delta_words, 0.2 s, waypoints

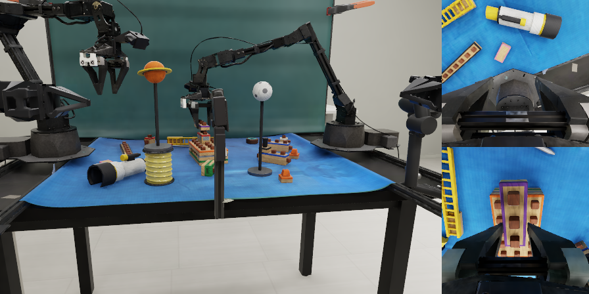R -63 163 1068, -3 100 0, 95 2 31, 31. L -311 35 859, -1 100 -1, -29 -2 -96, 56. Camera 274, 0 22 98, 100 0 0

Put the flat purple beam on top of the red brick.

R right 4 down 7 near 2 tipright 1 close 11 L right 0 open 1
